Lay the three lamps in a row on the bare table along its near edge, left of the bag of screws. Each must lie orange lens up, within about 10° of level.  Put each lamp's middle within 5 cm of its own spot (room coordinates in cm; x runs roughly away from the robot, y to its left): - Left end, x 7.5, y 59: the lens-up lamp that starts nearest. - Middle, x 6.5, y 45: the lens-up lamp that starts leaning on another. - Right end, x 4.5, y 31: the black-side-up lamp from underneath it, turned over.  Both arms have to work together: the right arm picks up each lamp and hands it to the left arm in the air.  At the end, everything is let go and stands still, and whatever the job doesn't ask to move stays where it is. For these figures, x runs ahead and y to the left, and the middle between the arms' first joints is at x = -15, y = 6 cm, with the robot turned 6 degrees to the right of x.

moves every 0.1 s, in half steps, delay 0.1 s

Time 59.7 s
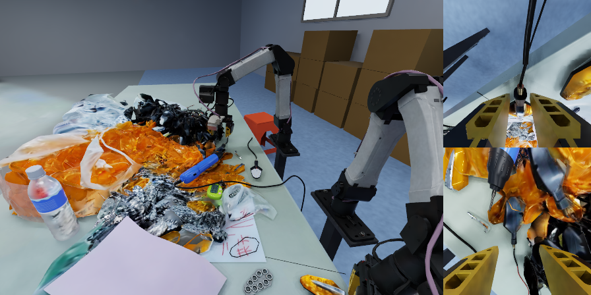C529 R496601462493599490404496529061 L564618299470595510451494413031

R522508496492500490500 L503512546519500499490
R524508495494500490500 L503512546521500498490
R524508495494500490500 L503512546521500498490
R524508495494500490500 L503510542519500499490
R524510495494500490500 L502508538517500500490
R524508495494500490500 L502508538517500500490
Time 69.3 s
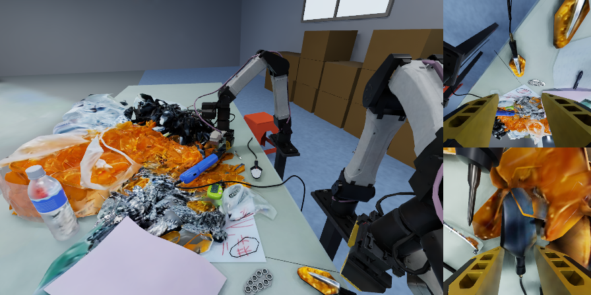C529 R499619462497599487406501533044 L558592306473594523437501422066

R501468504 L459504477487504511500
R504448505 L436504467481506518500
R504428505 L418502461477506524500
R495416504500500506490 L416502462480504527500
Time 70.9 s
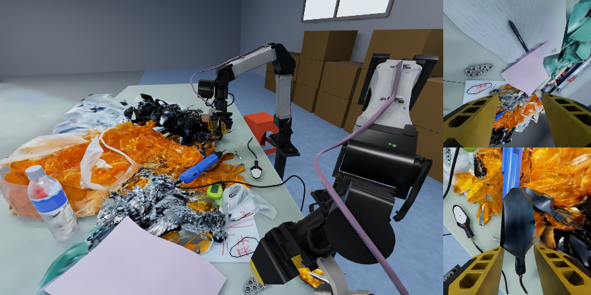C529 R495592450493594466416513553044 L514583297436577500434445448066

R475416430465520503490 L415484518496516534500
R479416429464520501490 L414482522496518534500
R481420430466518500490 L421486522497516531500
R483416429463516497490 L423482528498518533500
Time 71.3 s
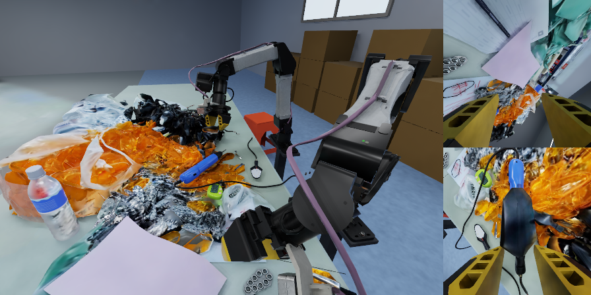C529 R493583441490588454423522559044 L502578301425566502439433457066

R485412429462516495490 L424480531498520533500
R487416432464514495490 L429482532499520530500
R490414431463514493490 L429478538500522532500
R496410429462512491490 L431476544500522532500
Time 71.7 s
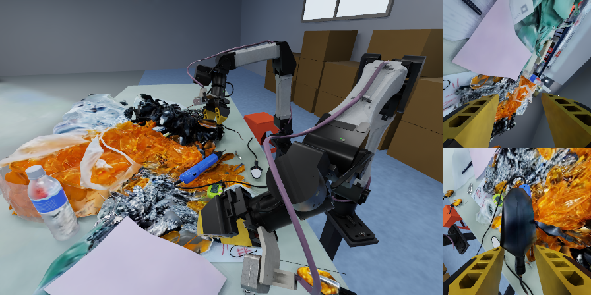C529 R491574433489581442429535562044 L492572307417555507446423466066

R496414433464510490490 L437478542499522530500
R497410432462510491490 L440474549499524530500
R498410434461512489490 L443472552500526532500
R498414439464510490490 L449476550501524530500
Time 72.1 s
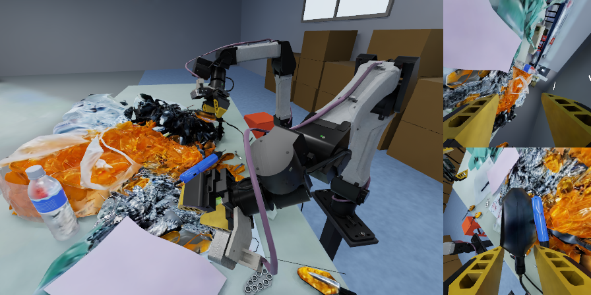C529 R492565424491572431437550560044 L483566314411544515454415474066

R492408441463510493490 L451474557501526530500
R488404440459512494490 L453472561499528530500
R485410446463512497490 L458476559500526528500
R484410446461512498490 L463474564498528529500
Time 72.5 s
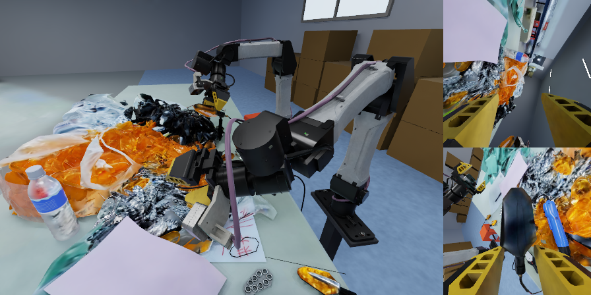C529 R492557418493563422448564557044 L476559324408532525463409481066

R484404446459512499490 L468474568499530530500
R485402450462510502490 L471478565500528528500
R488398453460510503490 L475476570500530528500
R492394456458510501490 L479474573498530529500
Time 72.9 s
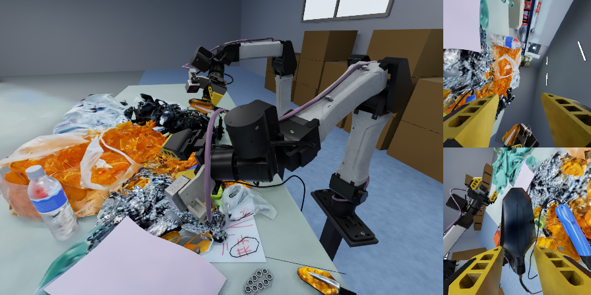C529 R490551411491552415460576551044 L471553334409520536474404487066

R494396462459508505490 L483478567499528526500
R502398467462506506490 L489478571497530527500
R506398470464504507490 L493478576497532527500
R507404474468502510490 L497482570499530524500
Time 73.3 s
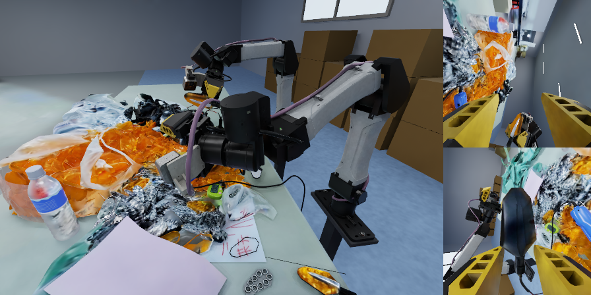C529 R488545407489540409471586542044 L469546346413510548484402492066

R508410477473500513490 L501482575499532526500
R511418483475498514490 L505482575497532527500
R511426485481498516490 L508486570497530525500
R513432489484496519490 L514486574497530525505
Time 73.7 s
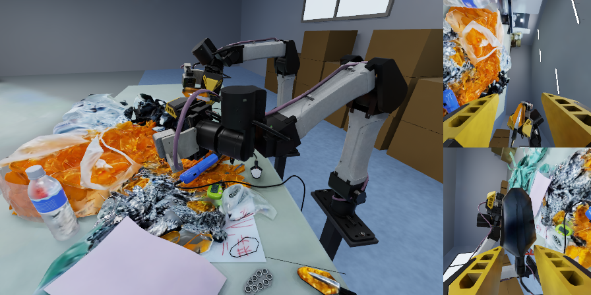C529 R488540405488533406477591535044 L469540358420500560496400495066

R513436490487496522490 L518486574497532525505
R512440493490496523490 L518490568496530523500
R513442495490496523490 L523490570497532525500
R513442495490496525490 L528492573495532526500
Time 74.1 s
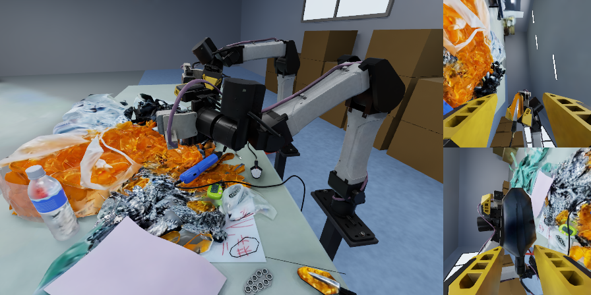C529 R488539404489531406478592533044 L472535370430493571507400496070

R513442495490496525490 L526498567496530523500
R513444495490496525490 L533498569496530523500
R513442495490496525490 L533502564496528523500
R513442495490496525490 L533504558495526521500
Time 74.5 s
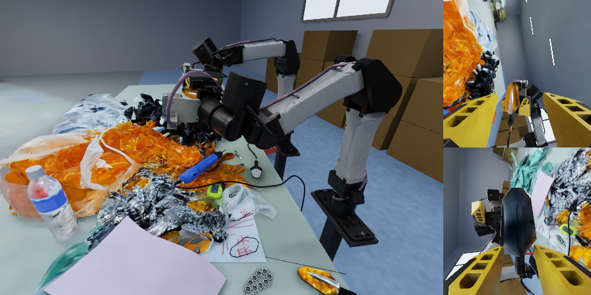C529 R488539404489531405478592532044 L477531381443487581518402497070

R513444495490498525490 L525510542495520515500
R513444495490498525490 L520514531496518512500
R513444495490498525490 L519518527497516510500
R510444494492496524490 L516518526497514510500
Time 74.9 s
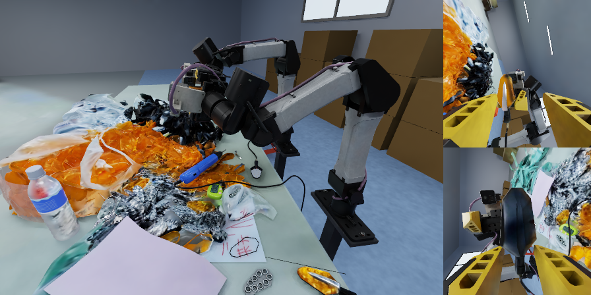C529 R488539404489530405478592532044 L481528389453484587526404496070

R510444494492496524490 L514520525498512507500
R510444494492496524490 L510522520498512505500
R510444494492496524490 L508526514499510503500
R510444494492496524490 L507526512499508503500
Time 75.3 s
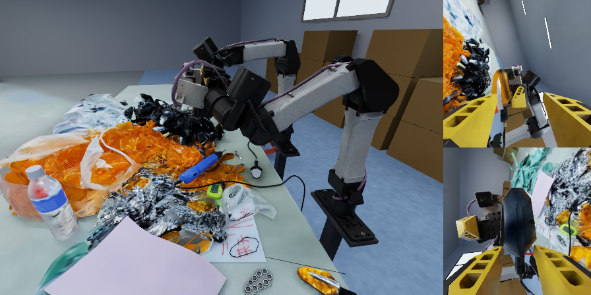C529 R488539404489530405478592532044 L484527392458482589531405496070

R510444494492496524490 L507526512499508503500
R509446496492498524490 L508526514499508503500
R507450497493498522490 L504526511498508501500
R504466499496498517490 L501528508499506498500
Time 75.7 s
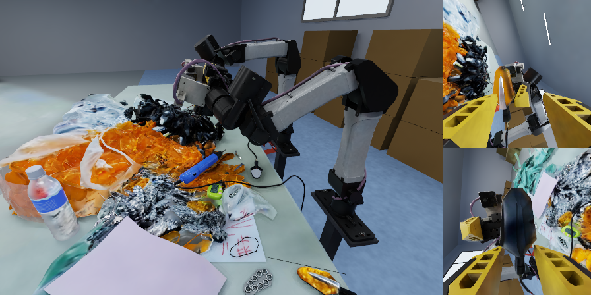C529 R490535403488528405473592530044 L485526394461482590533406495070

R497482499497500510490 L497528503
R497492499498500505490 L496528501
R496494500 L496528501
R497496499 L496528500
